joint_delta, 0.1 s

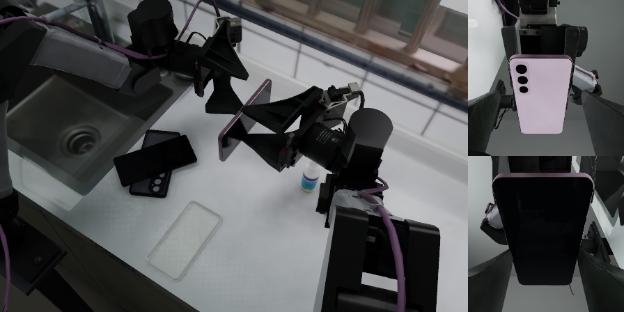R joints 20 107 56 52 -64 90, 332 -13 221, 10 99 0, 1 0 -100, 68. L joints -15 112 63 50 65 -91, 382 36 222, 19 -98 1, -1 0 100, 87. Camera -59 -235 769, 48 31 -82, 55 -84 0

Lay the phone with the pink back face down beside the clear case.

R502499486510504510459 L495510499508506500500
